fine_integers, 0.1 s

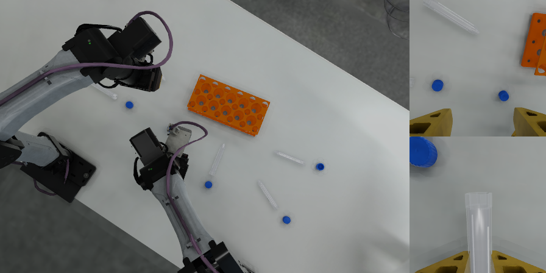R 184 35 38, 20 3 -98, 24 -97 2, 13. L 310 195 175, 15 -10 -98, 33 -93 15, 45. Camera 211 -50 971, 8 5 -100, 55 -84 0
18376,3458,3798,-30950,-3847,-3198,1328,31010,19481,17497,29647,5138,1976,4517

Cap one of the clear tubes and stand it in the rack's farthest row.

20877,2884,8777,-28212,-6536,-3904,0,31015,19474,17495,29632,5136,1997,4413
